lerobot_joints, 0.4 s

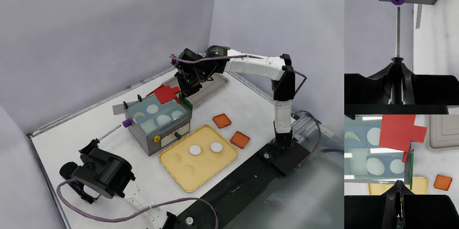R joints 44 110 115 -64 22 39, 354 -30 241, 60 5 -80, -1 -100 -8, 0. L joints 26 123 49 61 79 99, 453 354 107, 61 -79 -4, -8 0 -100, 18. Camera -154 415 903, 52 -39 -76, -61 -80 0
{"right_j1.pos": 44.0, "right_j2.pos": 110.2, "right_j3.pos": 114.5, "right_j4.pos": -64.2, "right_j5.pos": 21.6, "right_j6.pos": 39.4, "right_grip.pos": 0, "left_j1.pos": 25.8, "left_j2.pos": 123.2, "left_j3.pos": 48.6, "left_j4.pos": 61.4, "left_j5.pos": 78.9, "left_j6.pos": 99.2, "left_grip.pos": 20}

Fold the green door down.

{"right_j1.pos": 44.2, "right_j2.pos": 110.0, "right_j3.pos": 104.6, "right_j4.pos": -57.7, "right_j5.pos": 23.2, "right_j6.pos": 38.7, "right_grip.pos": 0, "left_j1.pos": 25.8, "left_j2.pos": 123.2, "left_j3.pos": 48.6, "left_j4.pos": 61.4, "left_j5.pos": 78.9, "left_j6.pos": 99.2, "left_grip.pos": 0}
